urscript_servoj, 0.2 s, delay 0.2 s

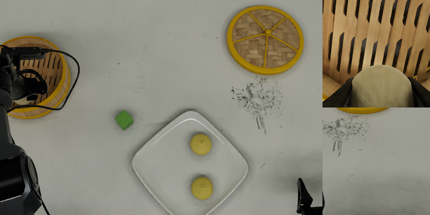R joints 2 1 1 1 27 -1, 165 -288 103, 90 6 -44, 7 -100 0, 100. L joints 15 109 -83 1 58 13, 395 424 85, 16 8 -98, 6 -100 -8, 43. Camera 8 82 1013, 35 0 -94, -1 -100 0
servoj([0.0295, 0.0247, 0.0235, 0.0130, 0.4743, -0.0197]) # right
rq_move(0) # right
servoj([0.2661, 1.9027, -1.4542, 0.0254, 1.0115, 0.2344]) # left
rq_move(146) # left

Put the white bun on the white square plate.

servoj([0.2507, 1.8754, -1.4898, 0.0265, 1.0097, 0.2253]) # left
rq_move(166) # left
